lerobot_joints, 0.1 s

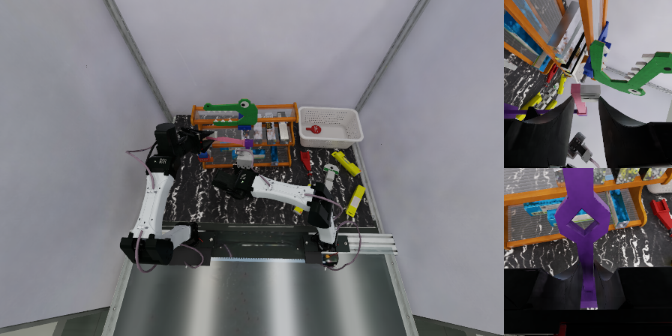R joints 71 113 103 -60 63 64, 263 54 212, 89 -13 -44, -12 -99 5, 16. L joints -1 65 70 -31 23 -86, 339 202 351, 83 -39 -41, 41 -7 91, 35. Camera -152 17 975, 49 2 -87, 3 -100 -1
{"right_j1.pos": 71.4, "right_j2.pos": 113.3, "right_j3.pos": 103.0, "right_j4.pos": -59.8, "right_j5.pos": 62.6, "right_j6.pos": 64.4, "right_grip.pos": 19, "left_j1.pos": -1.3, "left_j2.pos": 65.2, "left_j3.pos": 70.0, "left_j4.pos": -31.3, "left_j5.pos": 22.6, "left_j6.pos": -86.2, "left_grip.pos": 41}

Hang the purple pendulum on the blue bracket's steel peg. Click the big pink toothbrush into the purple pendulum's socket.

{"right_j1.pos": 71.6, "right_j2.pos": 113.5, "right_j3.pos": 103.4, "right_j4.pos": -60.4, "right_j5.pos": 63.1, "right_j6.pos": 58.7, "right_grip.pos": 0, "left_j1.pos": -1.3, "left_j2.pos": 65.3, "left_j3.pos": 70.1, "left_j4.pos": -31.3, "left_j5.pos": 22.9, "left_j6.pos": -86.4, "left_grip.pos": 0}
